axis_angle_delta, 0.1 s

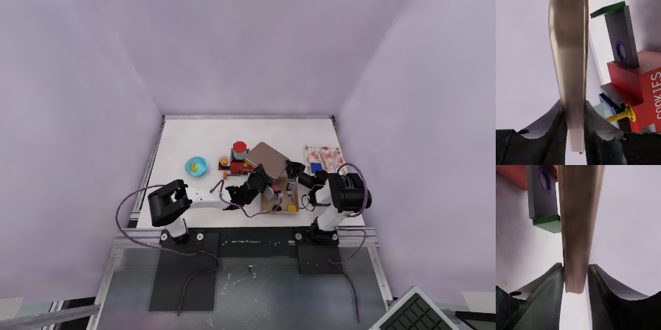R 329 -189 115, 58 81 -8, 31 -13 94, 21. L 277 -53 169, 79 -52 -33, -20 29 -94, 17. Camera -164 14 945, 51 -1 -86, 0 -100 1

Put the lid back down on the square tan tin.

right position: 0.0 0.0 0.1; rotation: -0.12 -0.57 0.81 0.4; gripper: 1.7
left position: 0.0 0.0 0.0; gripper: 0.0
